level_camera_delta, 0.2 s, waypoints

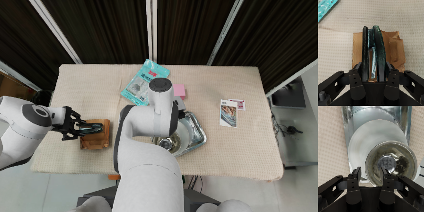R 26 778 198, 6 99 -15, 34 -17 -93, 40. L -352 783 194, 42 91 1, 4 0 -100, 46. Camera 877, 1 93 37, 100 -1 0

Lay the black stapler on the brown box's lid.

R499499499500501500499 L500500500500500500539
